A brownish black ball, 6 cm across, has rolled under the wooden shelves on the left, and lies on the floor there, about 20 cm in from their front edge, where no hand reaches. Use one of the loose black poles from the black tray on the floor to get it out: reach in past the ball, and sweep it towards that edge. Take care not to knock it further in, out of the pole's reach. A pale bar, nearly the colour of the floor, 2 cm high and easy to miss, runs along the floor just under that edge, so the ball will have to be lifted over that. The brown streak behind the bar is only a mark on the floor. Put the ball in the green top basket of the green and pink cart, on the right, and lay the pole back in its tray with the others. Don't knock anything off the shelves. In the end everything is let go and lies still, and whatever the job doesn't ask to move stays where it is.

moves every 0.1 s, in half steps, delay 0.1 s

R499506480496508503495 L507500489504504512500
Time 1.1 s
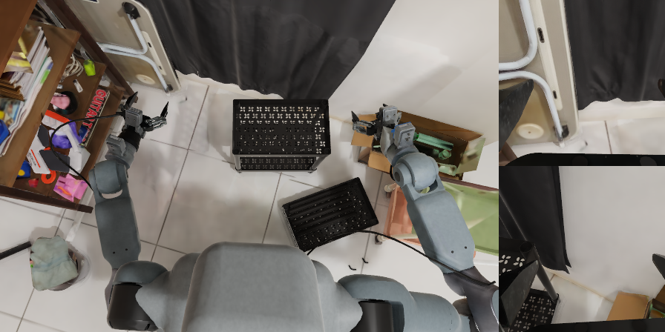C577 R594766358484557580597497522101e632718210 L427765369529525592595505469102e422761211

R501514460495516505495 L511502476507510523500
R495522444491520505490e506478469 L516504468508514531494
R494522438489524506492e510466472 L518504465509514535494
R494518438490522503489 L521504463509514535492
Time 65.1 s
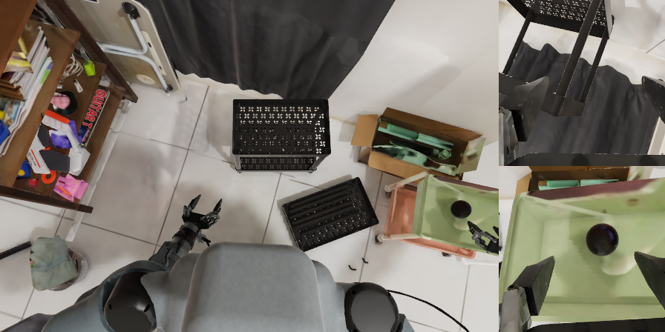C577 R663754266503580559598510481075e607669152 L471799293538550578409535522080e377713194

hold
hold
hold
hold
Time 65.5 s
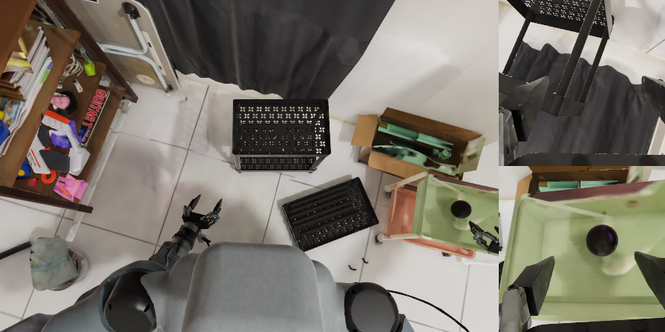C577 R663753266503581559598510481075e607669152 L471799293538550578409535522080e377713194

hold
hold
hold
hold
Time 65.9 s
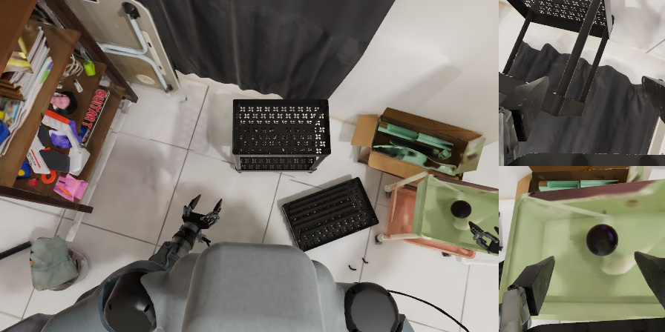C577 R663753266503581559598510481075e607669152 L471799293538550578409535522080e377713194

hold
hold
hold
hold
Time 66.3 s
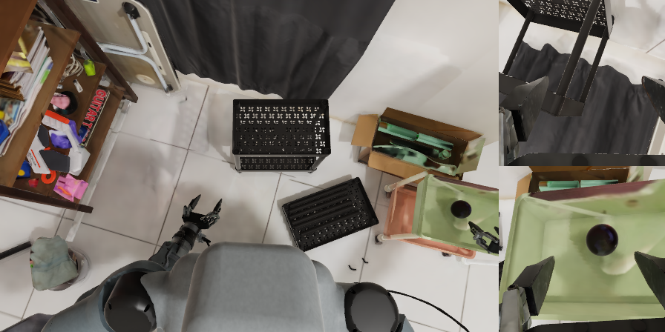C577 R663753266503581559598510481075e607669152 L471799293538550578409535522080e377713194

hold
hold
hold
hold
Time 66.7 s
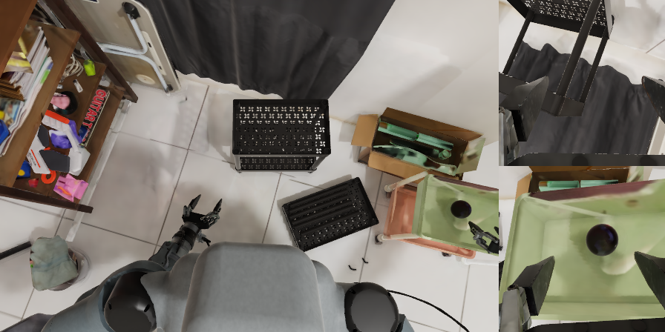C577 R663753266503581559598510481075e607669152 L471799293538550578409535522080e377713194

done
